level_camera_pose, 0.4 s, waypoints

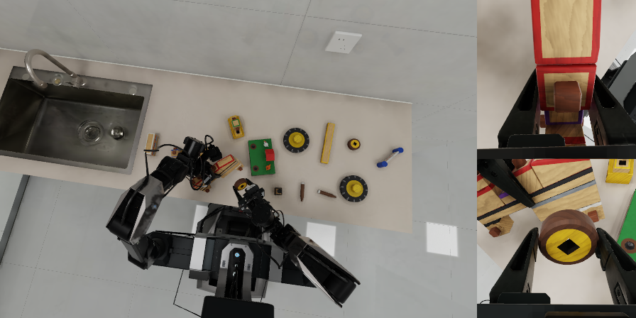R 7 804 49, -52 43 74, 85 15 51, 51. L -95 839 103, 55 83 -3, 48 -34 -81, 31. Camera 950, -1 98 19, 100 1 0
R502701262448543574585515551051 L476710276555583497548466419031

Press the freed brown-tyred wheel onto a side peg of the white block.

R500705264447540575584515552010 L473707278582555487516455412000
